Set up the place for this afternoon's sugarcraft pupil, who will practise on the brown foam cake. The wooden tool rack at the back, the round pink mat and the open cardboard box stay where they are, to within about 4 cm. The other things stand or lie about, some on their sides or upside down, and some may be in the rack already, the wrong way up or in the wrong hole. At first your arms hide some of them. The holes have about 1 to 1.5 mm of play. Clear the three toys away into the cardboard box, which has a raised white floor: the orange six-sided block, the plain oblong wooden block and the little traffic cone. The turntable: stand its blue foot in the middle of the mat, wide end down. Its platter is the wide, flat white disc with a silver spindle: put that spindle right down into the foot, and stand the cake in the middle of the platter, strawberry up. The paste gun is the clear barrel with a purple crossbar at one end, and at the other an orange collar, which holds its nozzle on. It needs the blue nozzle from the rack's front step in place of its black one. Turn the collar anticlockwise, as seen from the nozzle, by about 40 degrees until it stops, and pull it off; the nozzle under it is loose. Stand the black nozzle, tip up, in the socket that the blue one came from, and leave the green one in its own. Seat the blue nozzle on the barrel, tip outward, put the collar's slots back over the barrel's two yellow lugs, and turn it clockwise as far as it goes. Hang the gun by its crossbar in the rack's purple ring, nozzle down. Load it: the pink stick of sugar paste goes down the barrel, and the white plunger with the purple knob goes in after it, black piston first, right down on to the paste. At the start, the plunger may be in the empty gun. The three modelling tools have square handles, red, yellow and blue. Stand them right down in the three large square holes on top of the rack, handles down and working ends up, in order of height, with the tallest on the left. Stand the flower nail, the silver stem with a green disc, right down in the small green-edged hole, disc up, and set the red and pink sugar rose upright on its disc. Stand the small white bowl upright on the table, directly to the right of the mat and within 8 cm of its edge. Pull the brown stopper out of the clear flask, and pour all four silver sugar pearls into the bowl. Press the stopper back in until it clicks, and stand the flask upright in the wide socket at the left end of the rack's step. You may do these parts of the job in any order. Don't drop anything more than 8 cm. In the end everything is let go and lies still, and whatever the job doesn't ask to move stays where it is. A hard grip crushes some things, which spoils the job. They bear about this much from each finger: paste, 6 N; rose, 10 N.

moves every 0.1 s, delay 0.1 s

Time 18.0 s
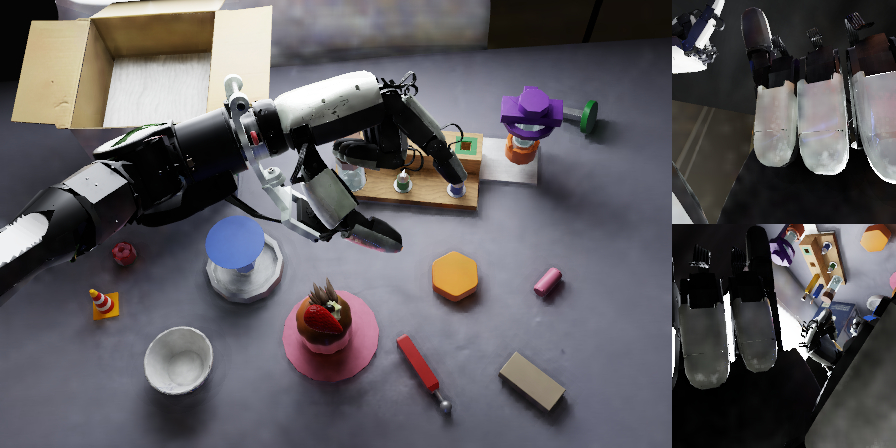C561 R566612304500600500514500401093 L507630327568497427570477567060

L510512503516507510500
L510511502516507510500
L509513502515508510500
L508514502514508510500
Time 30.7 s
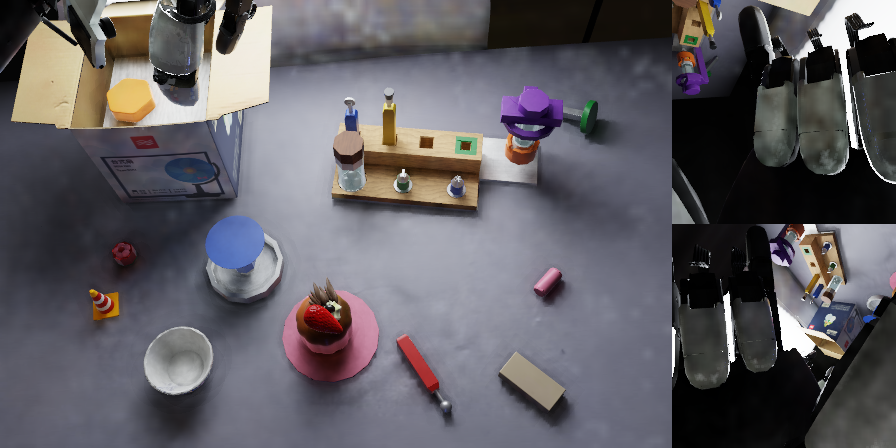C561 R566612304500600500514500401093 L462612353536587466535522591056

L525496481501504496493
L529496477501505496495
L521496484500504498500
L521500484501504498495
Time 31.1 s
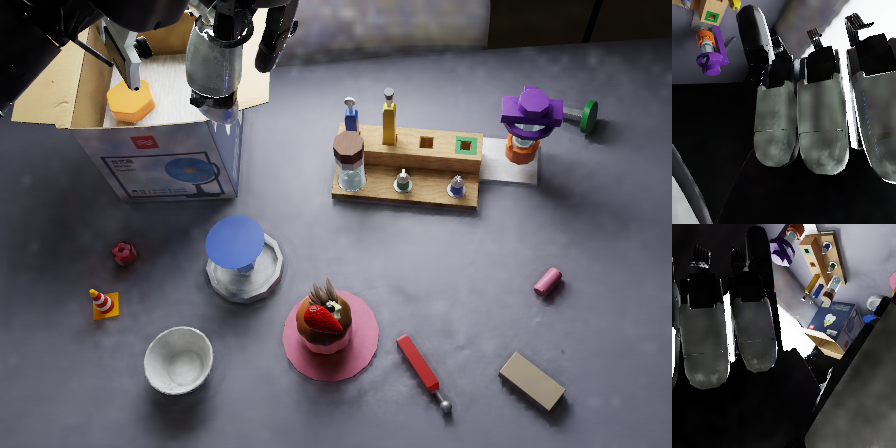C561 R566612304500600500514500401093 L471611346538585464540520590051

L525502481501503496495
L530504477500505496500
L521503484500504498500
L521505485501504498500
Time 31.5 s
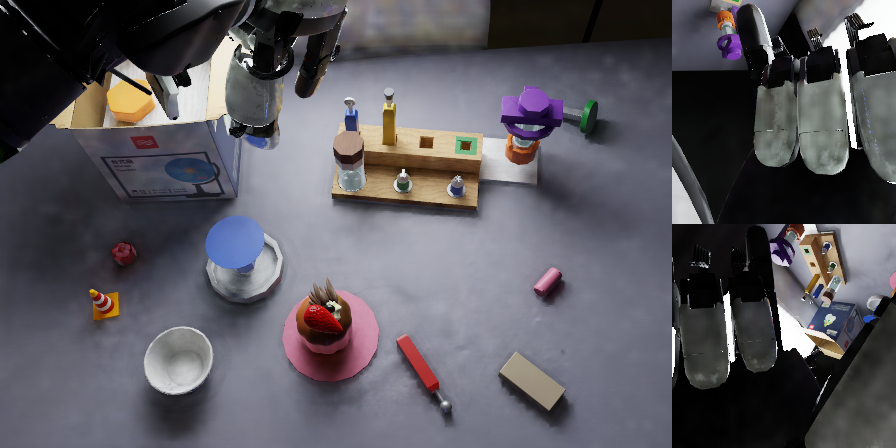C561 R566612304500600500514500401093 L480611339541583462544518588047

L525508482501504497500
L530511477501505496500
L521508484501504498500
L519510485501504498494
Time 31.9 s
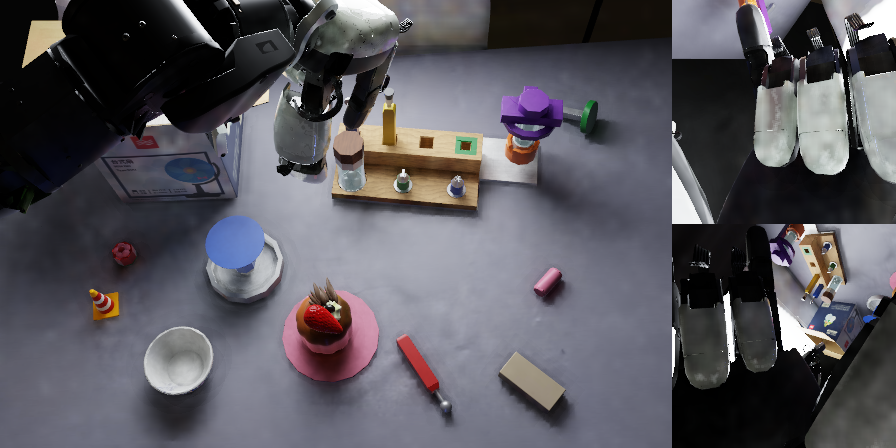C561 R566612304500600500514500401093 L489614332543581461549515586047

L523514484501503497494
L527518479501505497500
L519512484501504498500
L519513485501504498500
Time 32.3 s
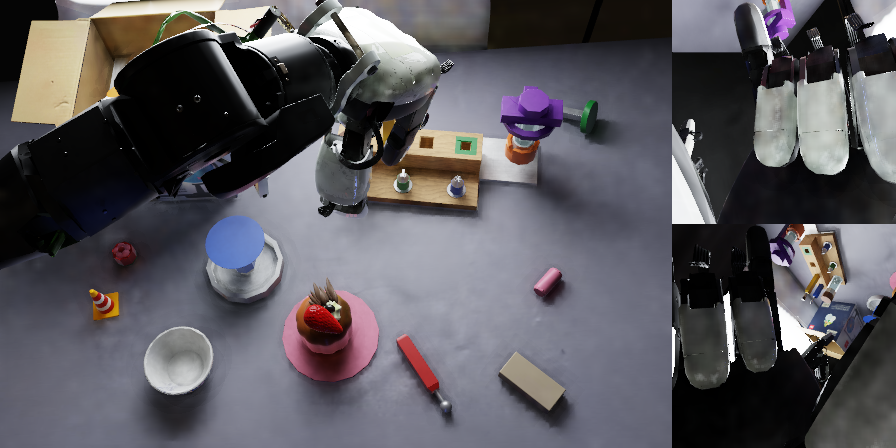C561 R566612304500600500514500401093 L497619326546579460552513584042

L522517485501504497500
L525523481500505497500
L518516485500504498500
L517516486501504498500
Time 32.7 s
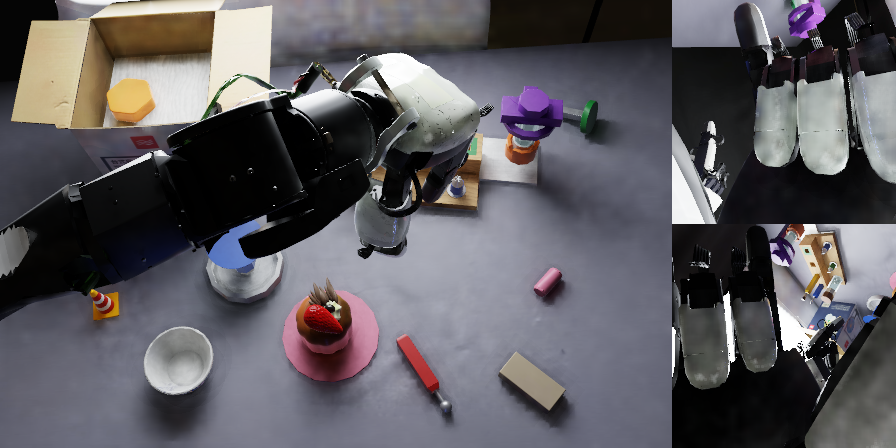C561 R566612304500600500514500401093 L505626321548577458556510582042

L520520486501503497500
L522527482501504498500
L516519486501504499500
L516519487501505498500
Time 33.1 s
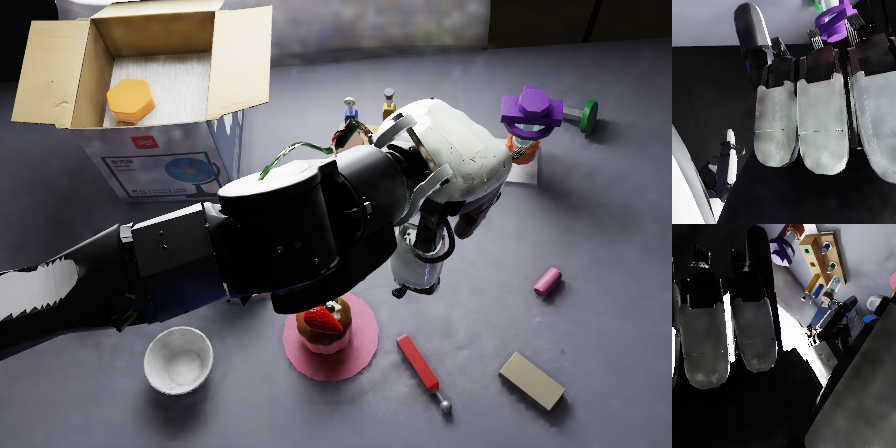C561 R566612304500600500514500401093 L512634316549576457558508581042

L518523487501503497500
L518530485501503498500
L514521487500504499500
L514520488501504499500
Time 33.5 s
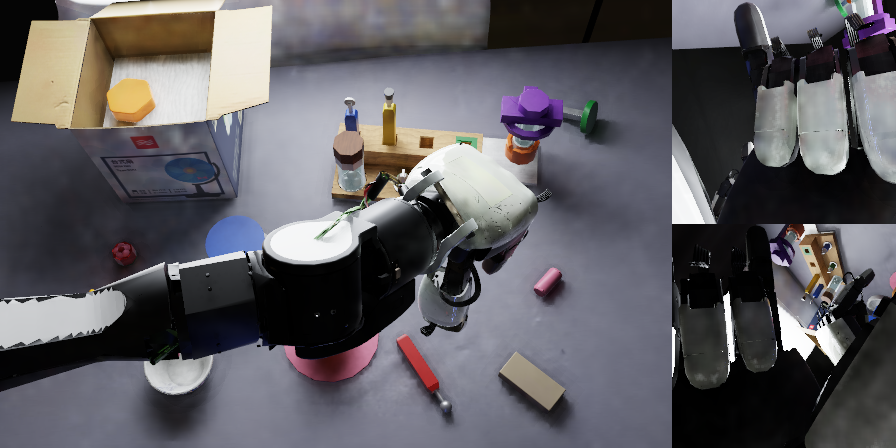C561 R566612304500600500514500401093 L518643311551574456561505579042

L516525489501503498500
L515531488501503499500
L512523490
L510517493501503499500
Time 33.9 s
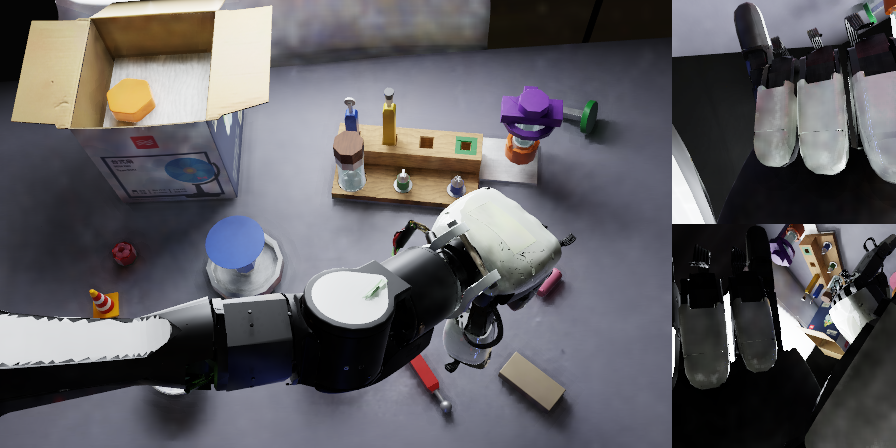C561 R566612304500600500514500401093 L524652306552572454564503577042

L509515495
L506517496501502499500
L506514495
L504511497
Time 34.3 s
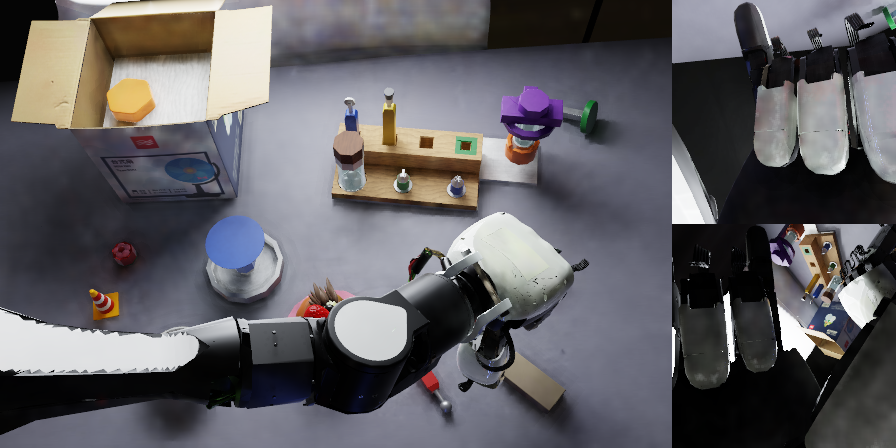C561 R566612304500600500514500401093 L527658304552572454566501575042

L504508497
L504507498
L503507498500501499500
L503507498
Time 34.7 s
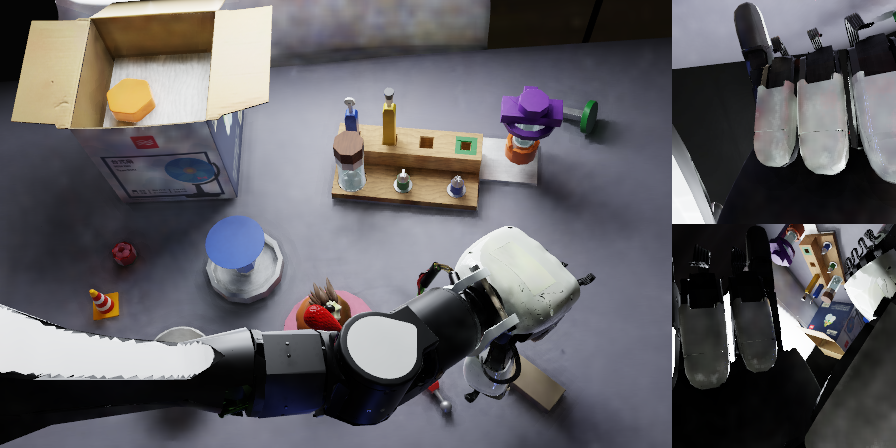C561 R566612304500600500514500401093 L529661302552571453567501575042

L502508499
L502505499
L501502499
hold
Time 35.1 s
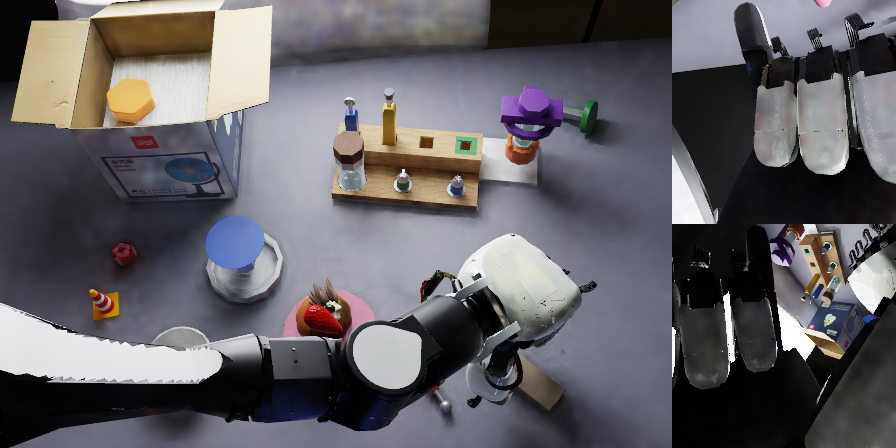C561 R566612304500600500514500401093 L529663302552571453567500574042

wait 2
L502507499
L503513497
L504518496
L505518497500501500500
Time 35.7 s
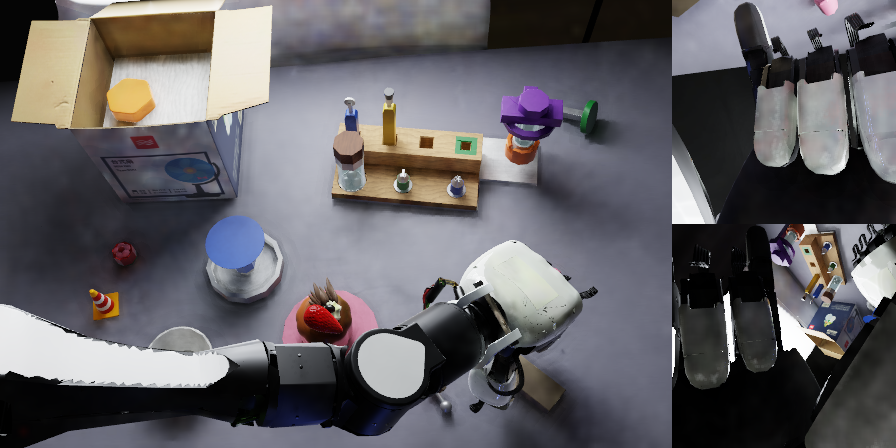C561 R566612304500600500514500401093 L530666301552571453567500574042

L503511499
L500506500501501500489
L500504501501500500489
L499504500500500501478
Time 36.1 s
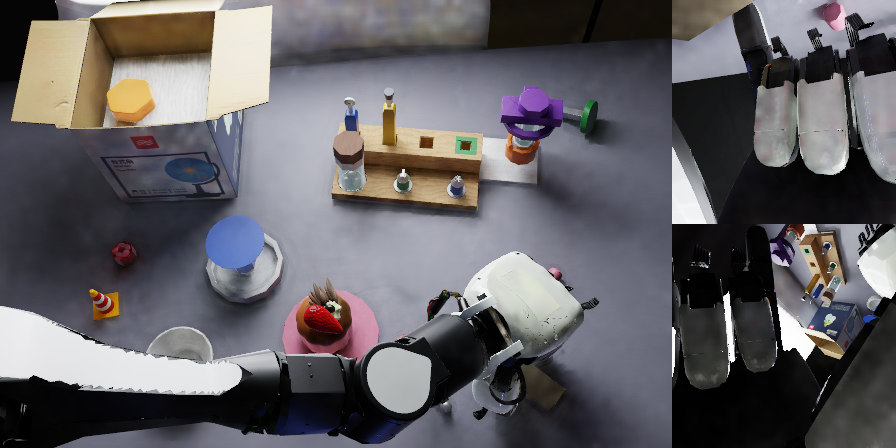C561 R566612304500600500514500401093 L531669301552571453568499574037

L500503500500500501483
L500502500500500500490
L500502500500500500493
L499502500500500501493
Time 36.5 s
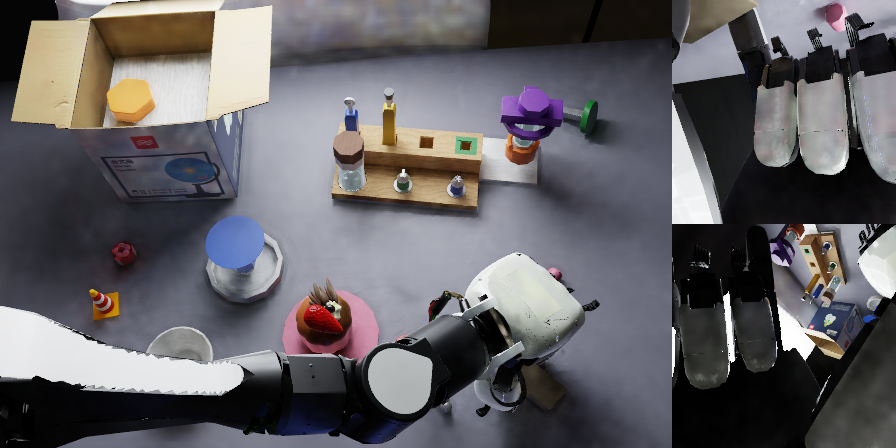C561 R566612304500600500514500401093 L532670300552571452568499573026

L499502500500500501493
L499498501
L499494501
L500486501
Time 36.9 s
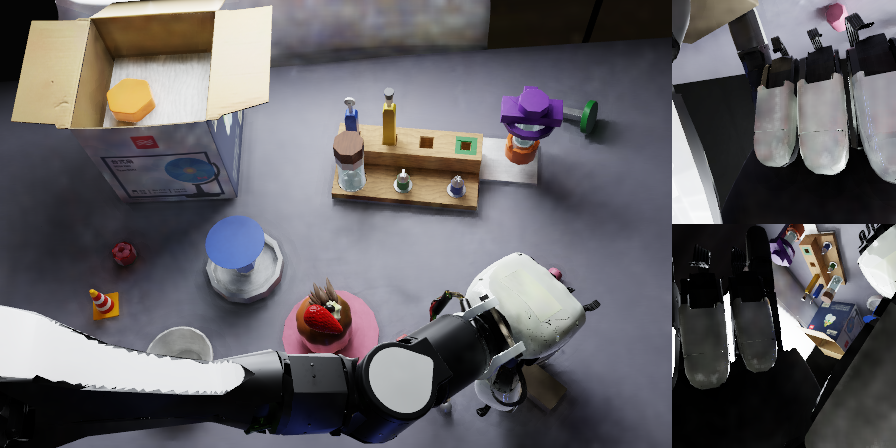C561 R566612304500600500514500401093 L531670301552571452568500573026

L501479500
L502482501
L501490500
L500497500
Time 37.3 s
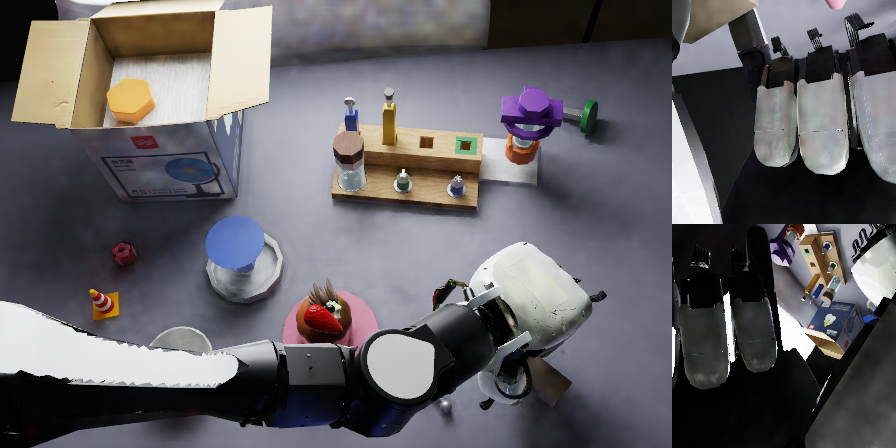C561 R566612304500600500514500401093 L532665301551571452568500573026

L500498499
L500498500
L500498500
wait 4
L485482506500498500490
L469465511499496502490
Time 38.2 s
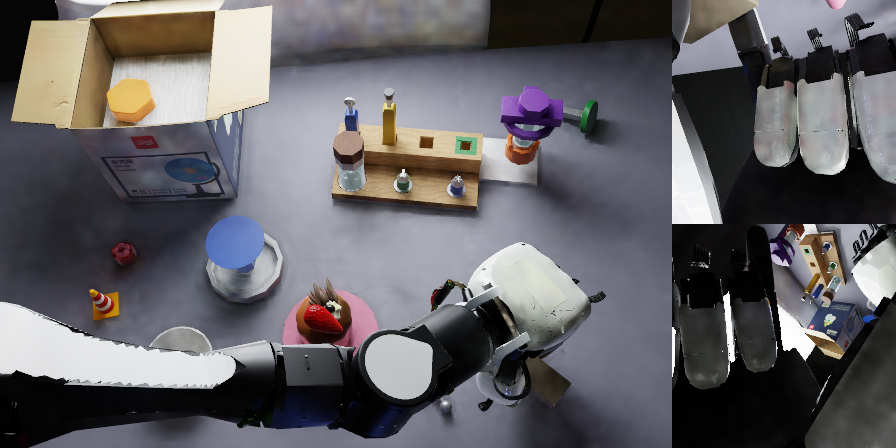C561 R566612304500600500514500401093 L531664300551571452568501573026

L459455517499494502490
L458454517499493501490
L457457516499494501490
L458458515498494500490
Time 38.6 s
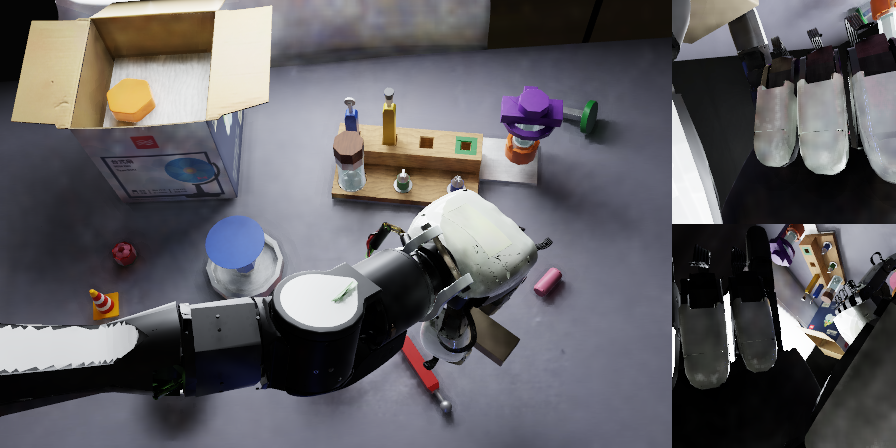C561 R566612304500600500514500401093 L516648307551574455563503577026

L457459517498493500490
L457460519498492500490
L456462520498491500490
L455464521497491501490
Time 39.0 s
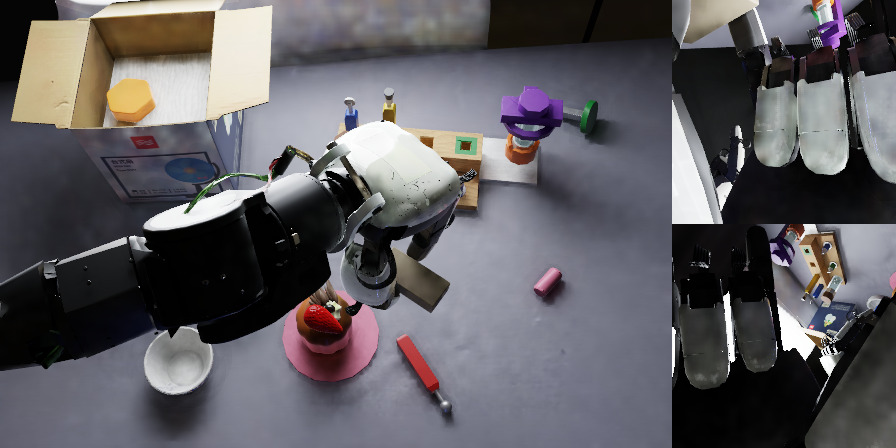C561 R566612304500600500514500401093 L500633314552574458558506581026

L454466523497491501490
L453467525497490501490
L458474523498491501490
L464480520498492501490
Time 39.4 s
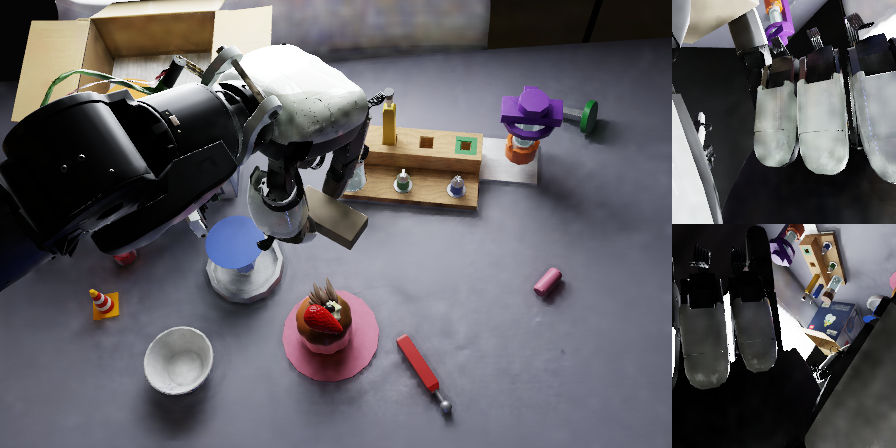C561 R566612304500600500514500401093 L483620323553575461550509586026

L468483518498493501490
L479489513498495500490
L479490515499494501490
L473490518499494502490
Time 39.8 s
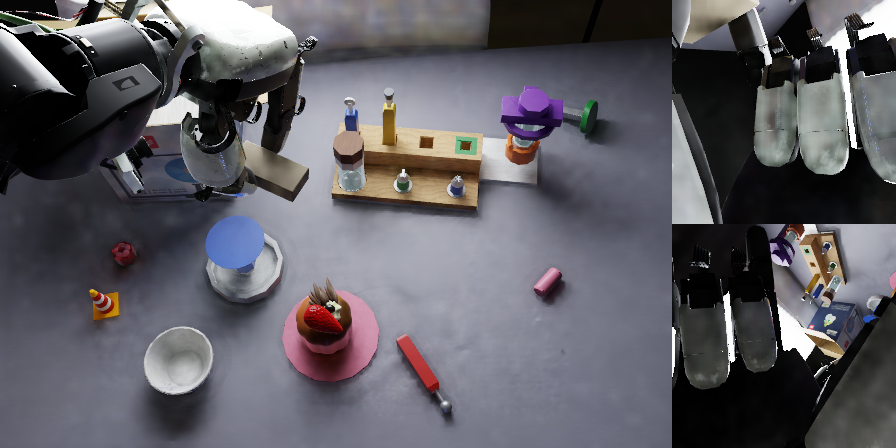C561 R566612304500600500514500401093 L472614329555576464543512590026

L468488521499493502490
L478492516498494501490
L479496517498494501490
L476498520498494502490
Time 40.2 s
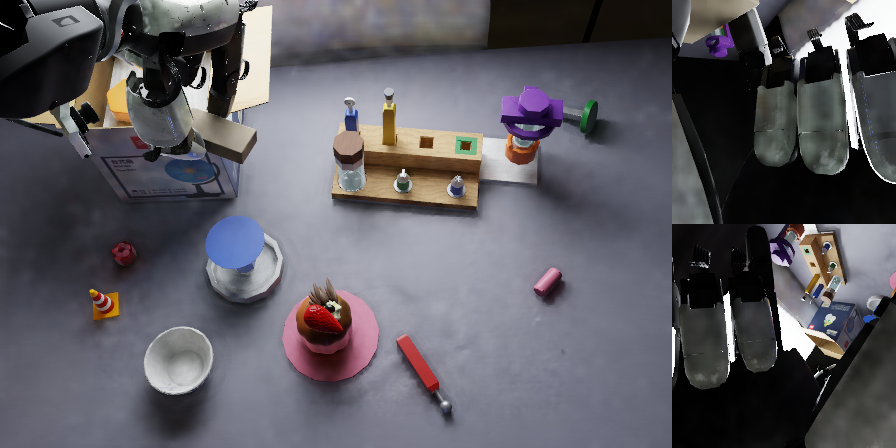C561 R566612304500600500514500401093 L462611336555577467536514592026

L471497525499492503490
L479498518499494502490
L481503519499494502490
L480507523498493503490
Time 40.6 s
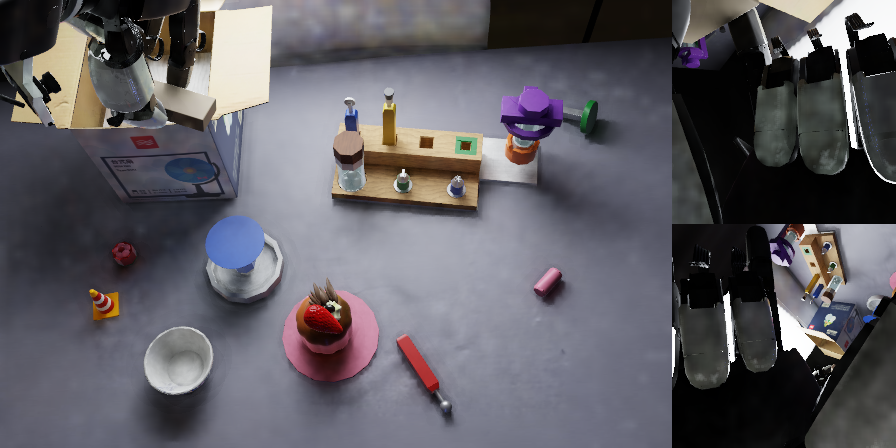C561 R566612304500600500514500401093 L453610344555578470528516595026

L476510529498491504490
L482507521499493503490
L486512521499493502490
L488519524498492503490
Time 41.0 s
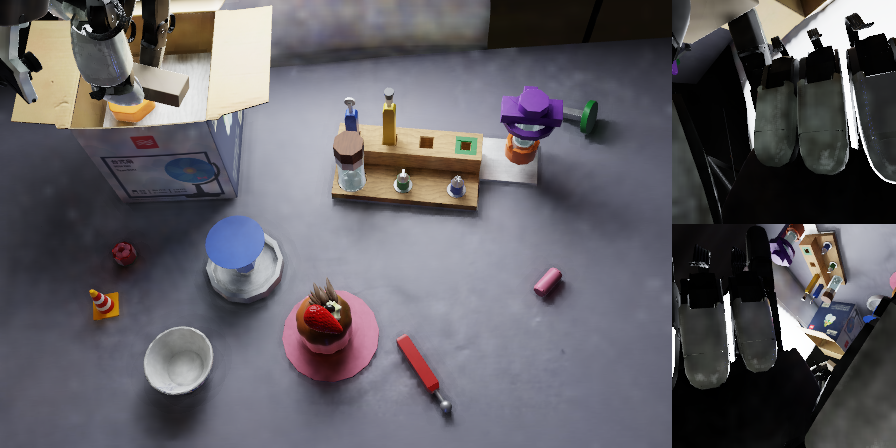C561 R566612304500600500514500401093 L446613352554580474518519597026

L488523528498491504490
L491516520499494503490
L495519518499495502490
L498526520499493502490
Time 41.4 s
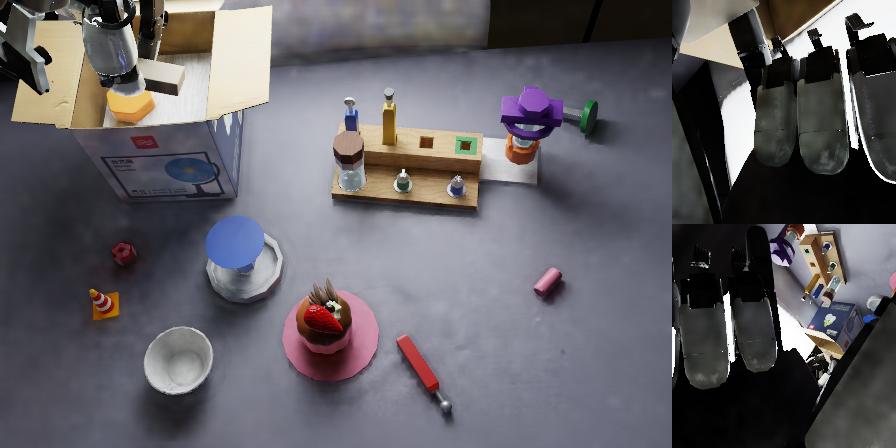C561 R566612304500600500514500401093 L443621361553582477508522597026

L499530521498493503490
L500519514499496503490
L500517507
L501518503
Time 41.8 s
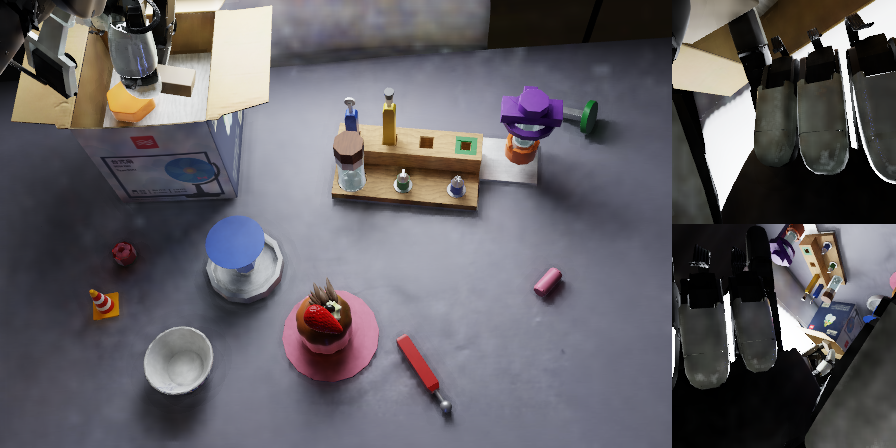C561 R566612304500600500514500401093 L443629367552583480501523597026

L499520501
L499516500
L499512501
L500507501
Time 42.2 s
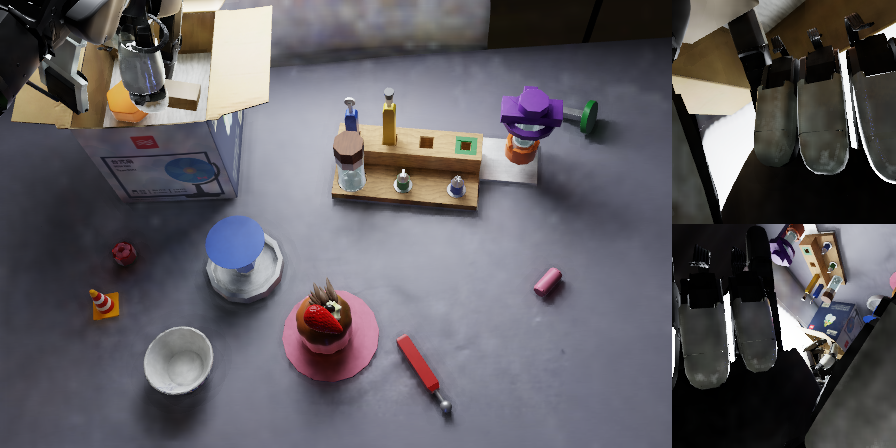C561 R566612304500600500514500401093 L442636367552583480500523597026

L500506501
L501507501
L501508500
L501508500
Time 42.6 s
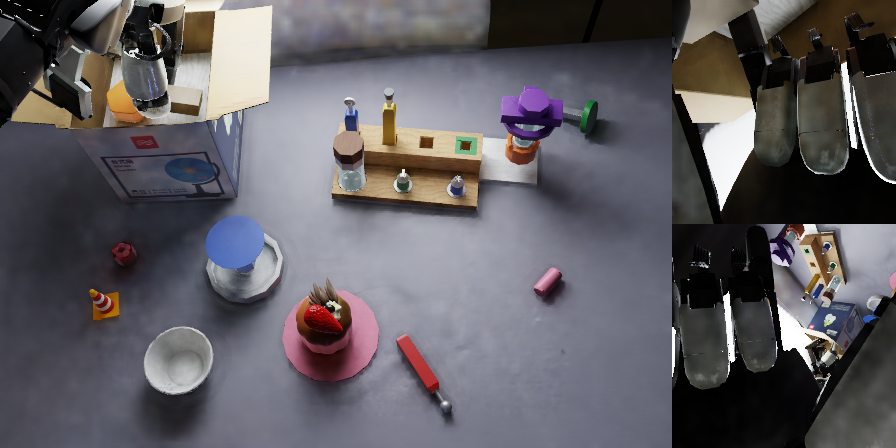C561 R566612304500600500514500401093 L442638367552583480500523597026

L501508500
L501506500
L501503501
hold
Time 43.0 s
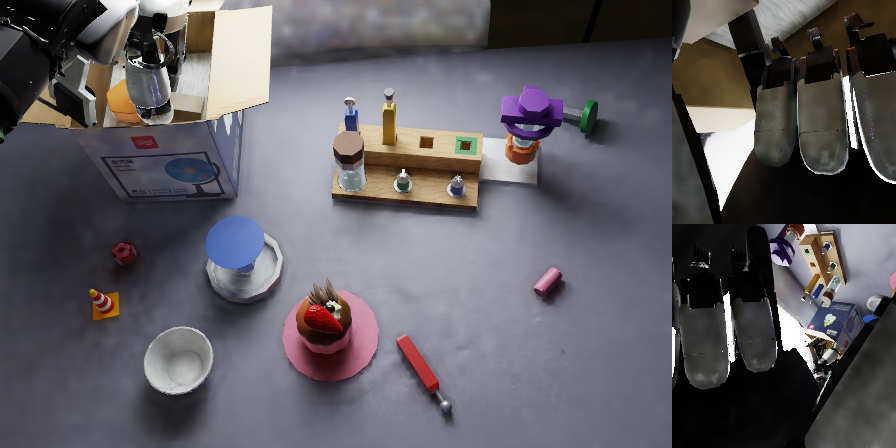C561 R566612304500600500514500401093 L442641367552583480500523597026

hold
hold
hold
L501500500500500500514
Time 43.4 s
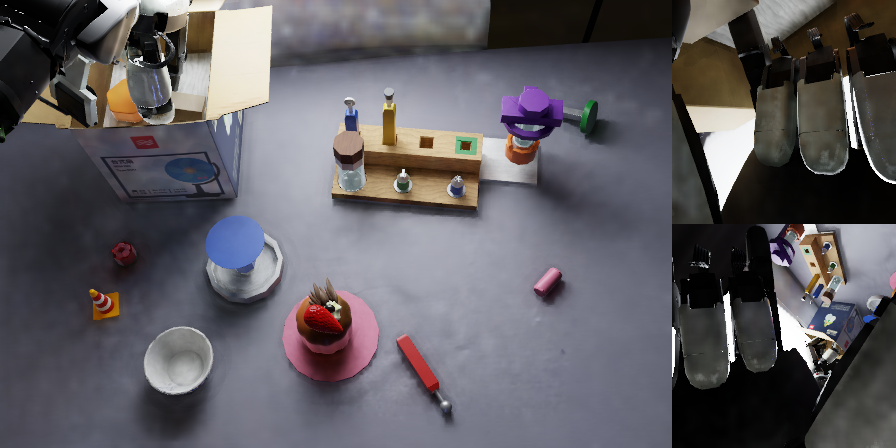C561 R566612304500600500514500401093 L442641367552583480500523597026

L501500500500500500513
L500500500500500500509
L500500500500500500506
L500500500500500500505
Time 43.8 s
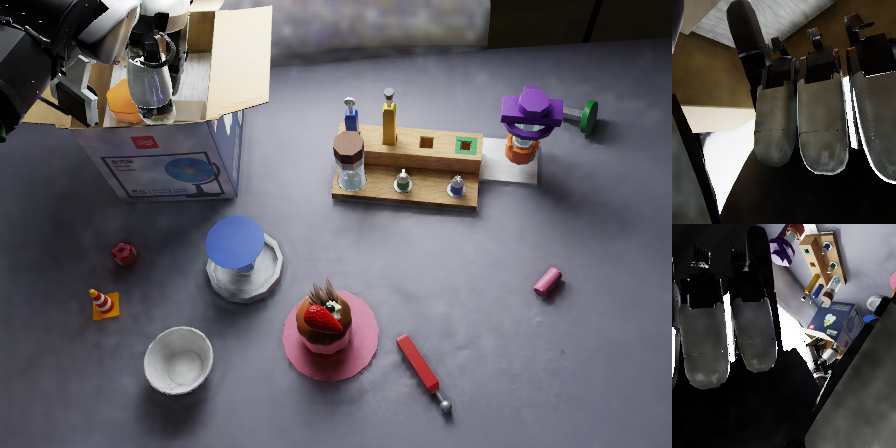C561 R566612304500600500514500401093 L442641367552583480500523597029

L500500500500500500505
L500494501500500500512
L499487502500500500512
L499480504500500500510
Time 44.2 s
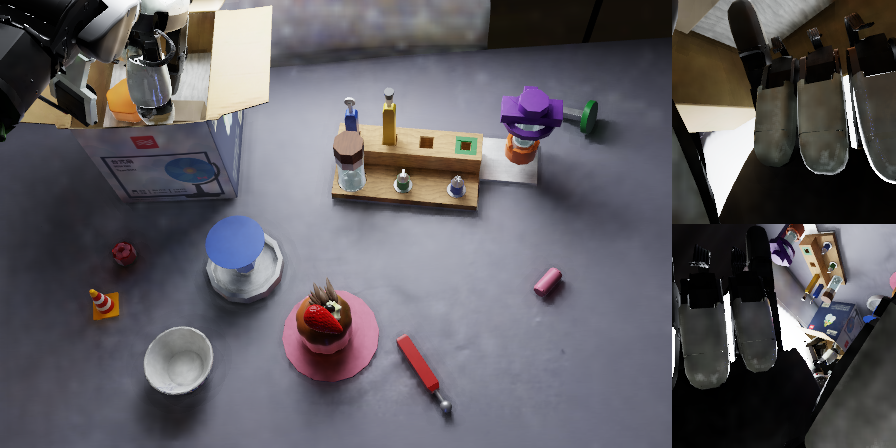C561 R566612304500600500514500401093 L442640367552583480500523597033

L499477505500500499507
L500485503500500499505
L500494501
hold
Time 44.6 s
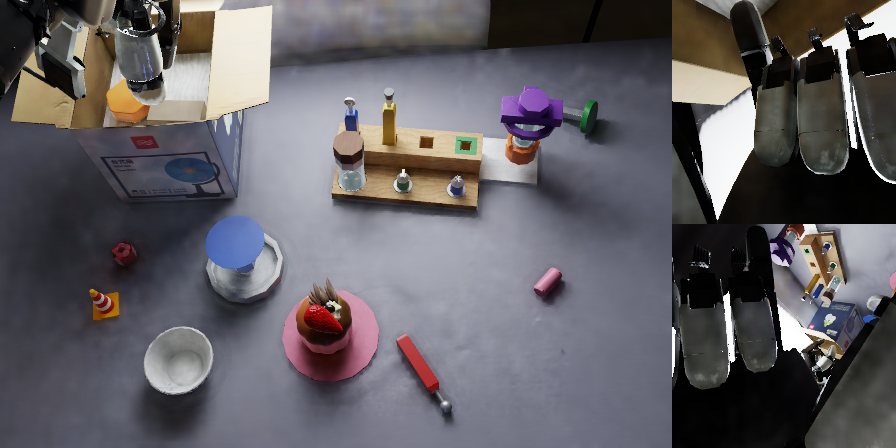C561 R566612304500600500514500401093 L442633369552583481501522598037

hold
hold
L495482488503504500496
L490464477506508500500
L486468468507509500494
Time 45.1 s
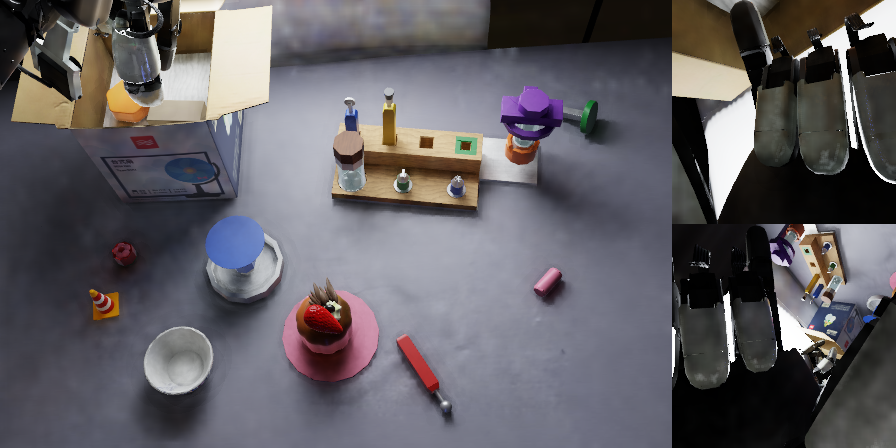C561 R566612304500600500514500401093 L442629366552583480505521598037

L482484465505507500495
L483494461503506500500
L490495474502503500500
L491500475503503500500
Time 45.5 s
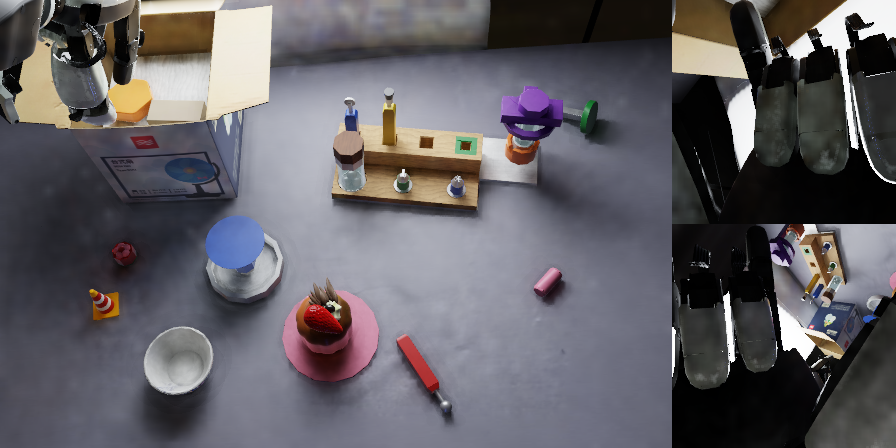C561 R566612304500600500514500401093 L435622354550584481513515598034

L490505471503505500500
L488508464503506500500
L488506473502503500500
L489510475502502500494
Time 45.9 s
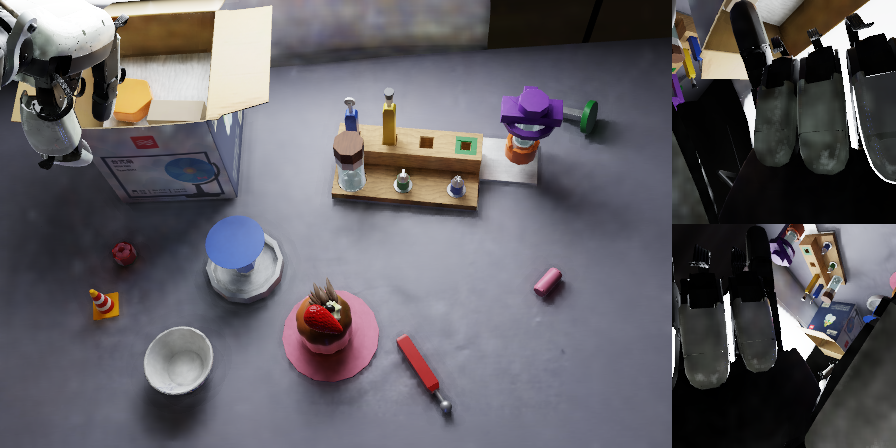C561 R566612304500600500514500401093 L431624344549585481518511598034

L491516474503504500494
L490520469503505500495
L490514477502503500500
L491517481502502500500
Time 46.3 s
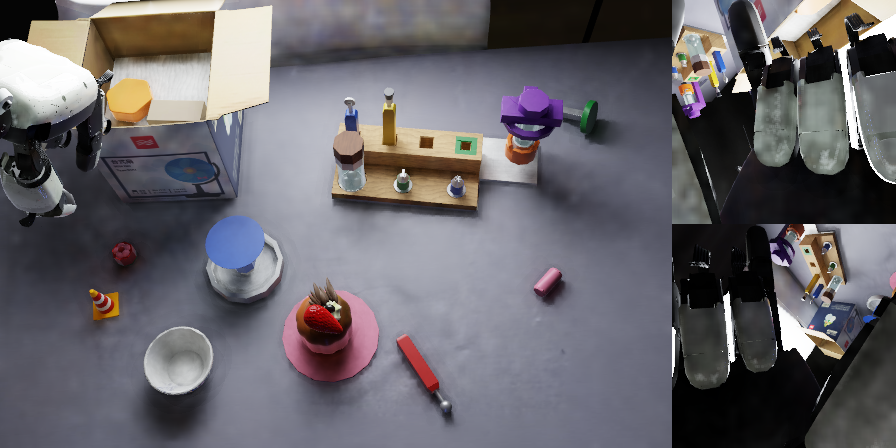C561 R566612304500600500514500401093 L427630334548586481523508597029

L494523482503503500500
L493530477502504500500
L493520484502504501500
L492521489501506501500
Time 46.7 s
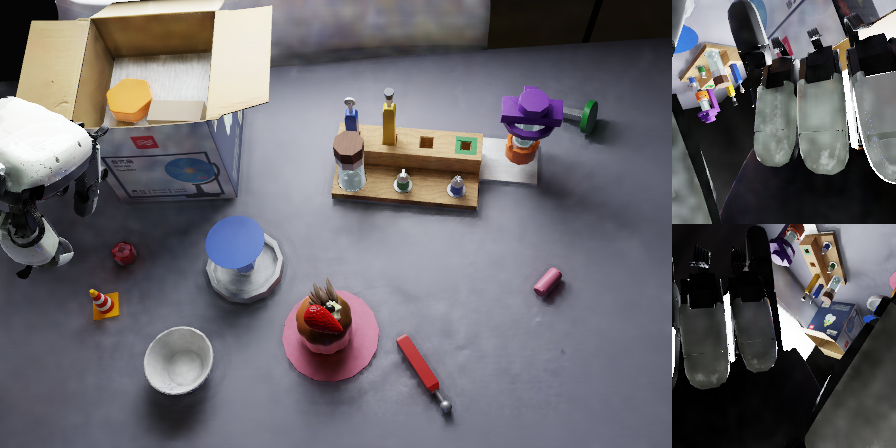C561 R566612304500600500514500401093 L424639327549586482526506596029

L499514495503502500500
L497522492502501502500
L501526491503499498500
L502526489500499497500
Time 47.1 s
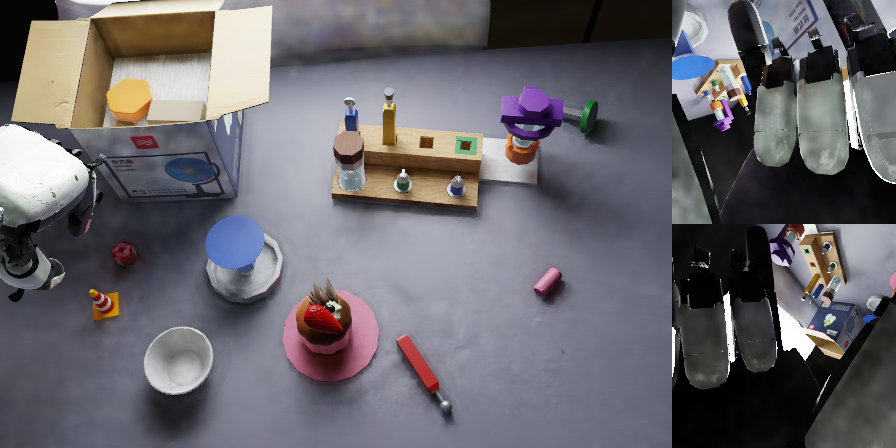C561 R566612304500600500514500401093 L421645325545588484530502595029

L502524493500502499500
L502519499502502499500
L500518498
L500515498501502500500
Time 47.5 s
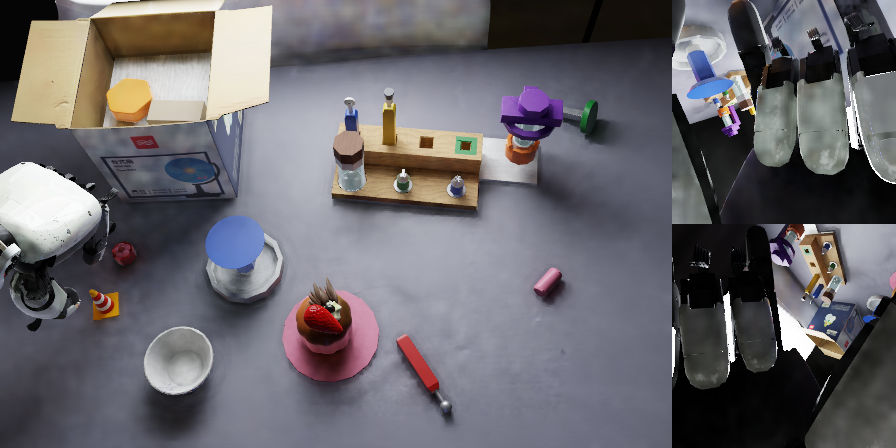C561 R566612304500600500514500401093 L422654322547587483532501595029

L500512500
L500510500
L500508499
L500508499
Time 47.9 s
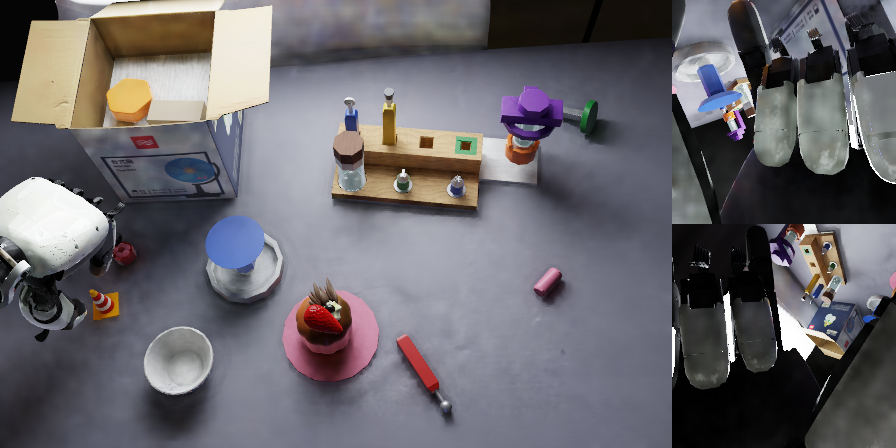C561 R566612304500600500514500401093 L421659322546587483533501594029

L500508500
L500508500501501500500
L500505500
L500502500
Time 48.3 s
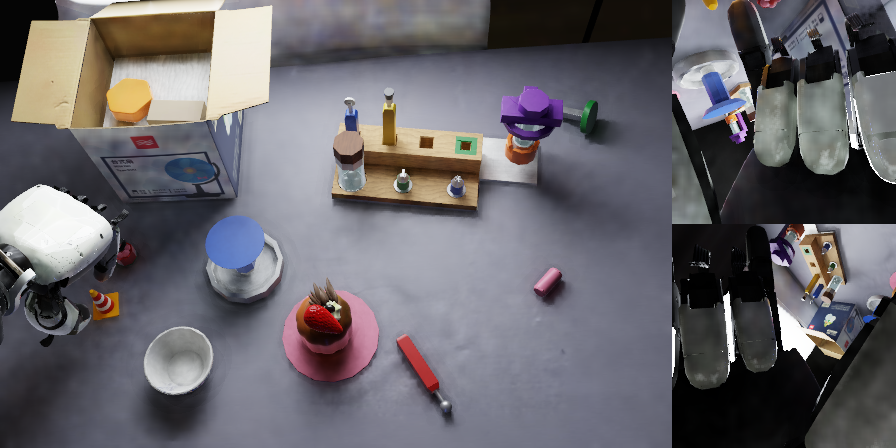C561 R566612304500600500514500401093 L421662322546587483534500594029

hold
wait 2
L500506500
L500512501
L501517500500499500500
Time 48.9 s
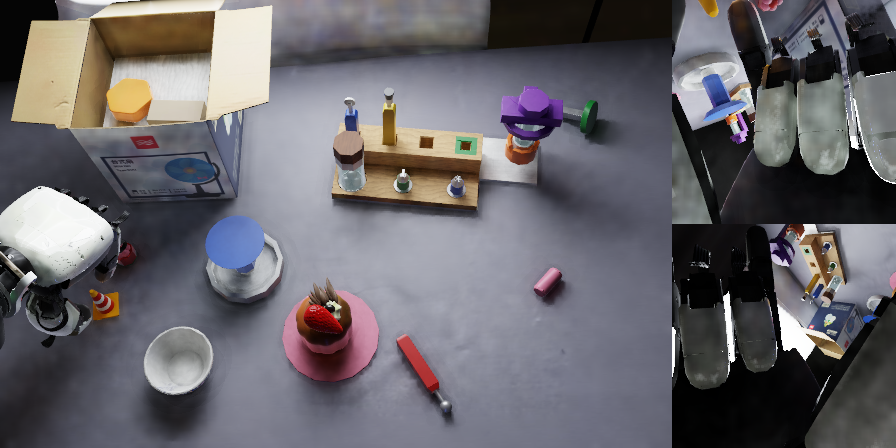C561 R566612304500600500514500401093 L421663322546587484534499594029

L502518500
L502513500
L501507500
L499503501500500500479
